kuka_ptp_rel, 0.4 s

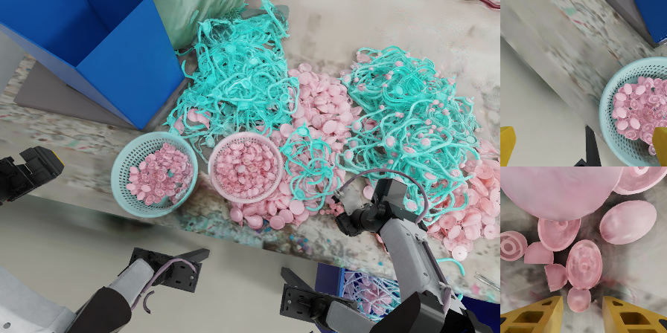R joints -13 94 49 -42 -5 -53, 262 -274 13, 7 8 -99, 65 -76 -2, 25. L joints 58 76 98 -85 6 10, 160 450 310, 33 32 -89, 72 -69 1, 94. Camera 151 3 752, 27 6 -96, 22 -98 0

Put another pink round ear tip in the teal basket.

R: PTP_REL {A1 0.05, A2 -0.37, A3 -0.24, A4 0.26, A5 0.37, A6 0.07}
R: GRIP(6.7)
